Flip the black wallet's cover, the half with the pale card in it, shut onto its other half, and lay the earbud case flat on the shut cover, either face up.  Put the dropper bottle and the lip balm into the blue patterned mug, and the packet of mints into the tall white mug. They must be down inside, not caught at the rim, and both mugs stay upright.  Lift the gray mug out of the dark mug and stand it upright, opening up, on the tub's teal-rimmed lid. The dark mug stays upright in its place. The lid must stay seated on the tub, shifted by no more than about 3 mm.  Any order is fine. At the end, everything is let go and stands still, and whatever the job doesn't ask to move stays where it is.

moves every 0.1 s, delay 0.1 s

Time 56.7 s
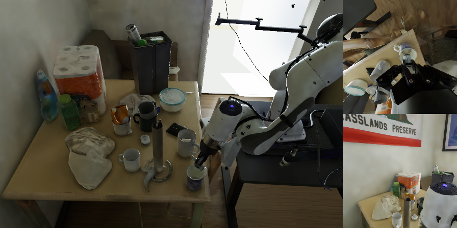C542 R540717414481598512449500414026e648591437

R493499499501502502490
R494499499
R494499499
R495499499
R496499499
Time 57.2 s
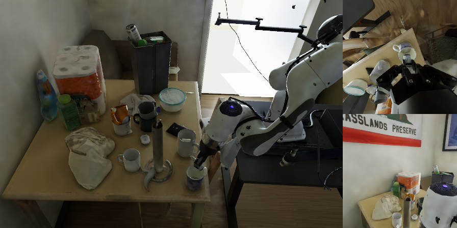C542 R539717414480597512448500414026e648592436

hold
hold
hold
R503500500
R503500500
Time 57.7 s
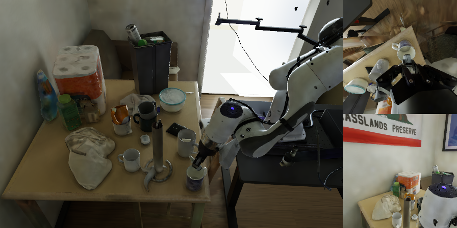C542 R538717414478597513448500415026e649594434

R502500500
hold
hold
hold
R499511497
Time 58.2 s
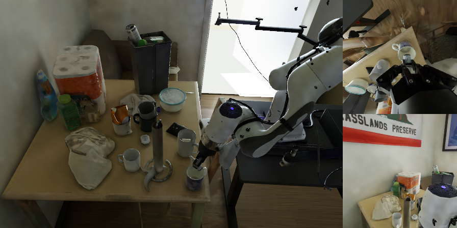C542 R538717414479597513447500415026e648594434

R497522494
R497521495
R494524497
R493524499501498503490
R493524499501497503490
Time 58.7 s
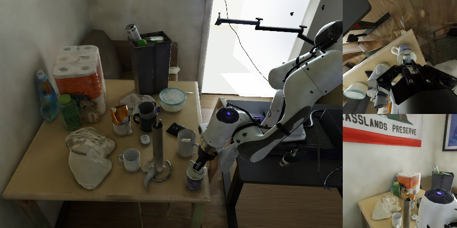C542 R539724412483598513445501416026e645596432

R493522500501497503490
R493515500501497504490
R493512500500497504490
R493510499500497503490
R494510500500497503490
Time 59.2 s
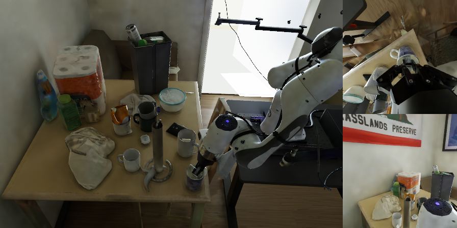C542 R540731412482598513445501416026e643599428

R494510500500497503490
R494510500500497503490
R494510500500496503490
R494508500500496503490
R493505500500497504490
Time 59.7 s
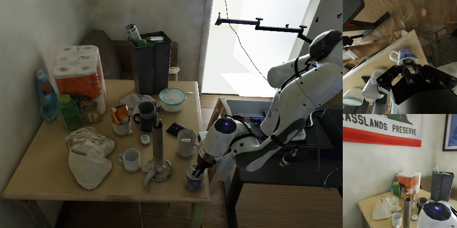C542 R540734413483598513445502416026e642601427

R493502500500497504490
R494500499500497503490
R494500499500497503490
R494500499500497503490
R496500500500497503490
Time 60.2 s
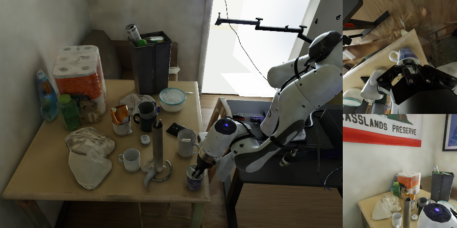C542 R539735412481597513446501416026e641602427

R497501501
hold
hold
R501500502
R502499501
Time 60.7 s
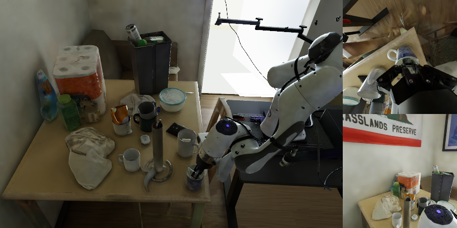C542 R538735412479597513448500415026e641602426

R502499501
R502499501
R502499500
R502499500
R502499499
R502499499
R502499499500500499514
R502499499500500499511
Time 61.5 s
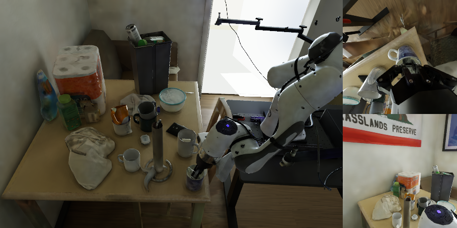C542 R538735413479597513448500415026e641602426

R502499499500500499511
R502499499
R502499499
R502499499
R502499499
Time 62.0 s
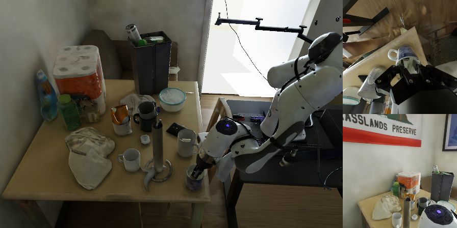C542 R538735412479597513448500415037e642602427

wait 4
R502487502
R503475503
R503458507501498500500
R504446510501496499500
R505445519503490496500
